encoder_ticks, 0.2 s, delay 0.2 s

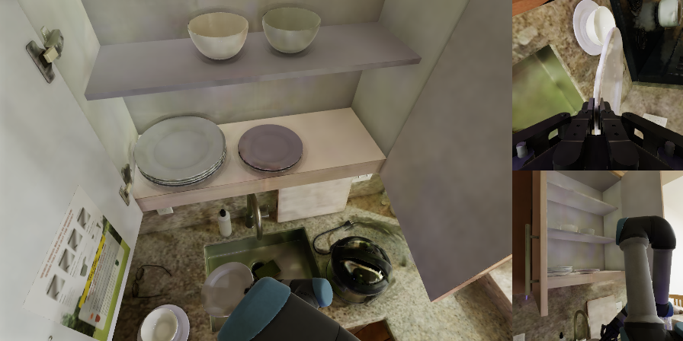R joints -230 -66 136 -137 -45 -206, 448 -50 442, 36 67 -65, 39 52 76, 4. Camera 147 5 1455, 63 -16 -76, -24 -97 0
-566,1299,3600,486,1537,-294,4

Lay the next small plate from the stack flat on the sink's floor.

-545,1451,3458,522,1521,-368,0
